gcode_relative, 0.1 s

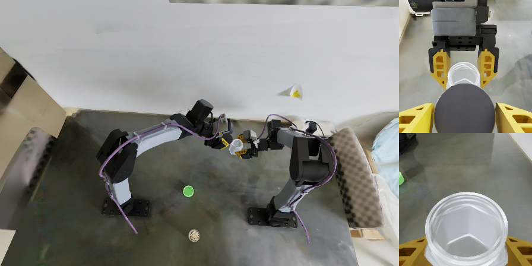R 282 -157 94, 0 94 -34, 100 0 0, 50. L 280 -97 175, -1 -83 -56, -100 0 2, 48. Camera -112 -8 930, 48 3 -88, 7 -100 0

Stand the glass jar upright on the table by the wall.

T1 G91 G1 X0.0 Y0.0 Z0.0 A0.0 B0.0 C0.0 S39.9
T2 G91 G1 X1.4 Y-7.2 Z-3.9 A0.1 B0.1 C-0.1 S37.4
